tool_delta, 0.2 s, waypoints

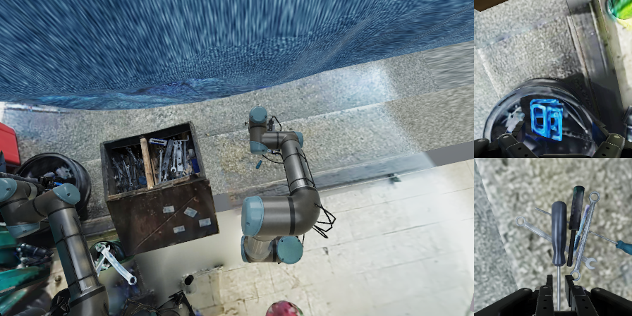R 86 1281 426, 0 100 0, -11 0 -99, 19. L -801 1079 101, -20 98 2, -12 0 -99, 87. Camera 1347, -1 97 24, 100 1 0

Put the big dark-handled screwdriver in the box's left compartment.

R500500546500500500501 L500500500500500501501
